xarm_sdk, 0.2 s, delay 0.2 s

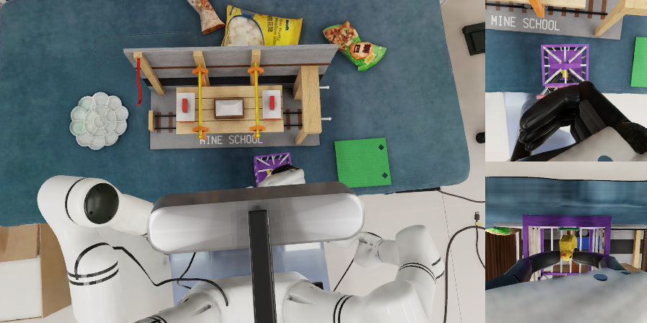R 296 -95 49, 96 2 -27, -2 100 -1, 15, tips 2 103 113, -13 119 145, -18 70 92, -34 75 80, -51 77 69. L 268 -96 196, 17 0 -99, 0 -100 0, 15, tips -2 100 114, 16 117 144, 20 69 88, 37 74 78, 53 78 69. Camera 193 3 1127, 15 -1 -99, -10 -100 0
right.set_servo_cartesian([296.2, -94.6, 48.9, -178.6, 74.4, -177.4])
right.set_gripper_position(118)
right.move_thumb(2.3, 102.8, 113.4)
right.move_index(-12.6, 118.6, 145.3)
right.move_middle(-17.9, 69.6, 92.3)
right.move_ring(-34.3, 74.5, 80.4)
right.move_little(-50.5, 76.9, 69.1)
left.set_servo_cartesian([267.7, -96.0, 195.7, 179.9, -9.9, 0.3])
left.set_gripper_position(121)
left.move_thumb(-2.4, 99.9, 113.7)
left.move_index(16.4, 116.5, 144.0)
left.move_middle(20.5, 68.8, 87.6)
left.move_ring(37.1, 73.8, 77.8)
left.move_little(53.2, 77.6, 69.3)

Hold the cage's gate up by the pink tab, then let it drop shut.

right.set_servo_cartesian([295.9, -94.7, 47.8, -178.5, 74.3, -177.3])
right.set_gripper_position(207)
right.move_thumb(1.9, 101.8, 115.3)
right.move_index(-12.7, 120.8, 145.9)
left.set_gripper_position(0)
left.move_thumb(-2.4, 99.9, 113.8)
